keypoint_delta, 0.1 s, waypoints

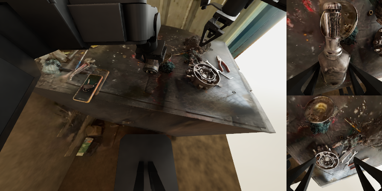R 284 184 399, -14 98 12, 65 0 76, 99. L 43 252 335, 22 94 27, 93 -12 -34, 72. Base. Camera 352, 0 86 50, 100 0 0

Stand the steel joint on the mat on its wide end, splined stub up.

R501500499500499500498499501 L480508507477491536554482514
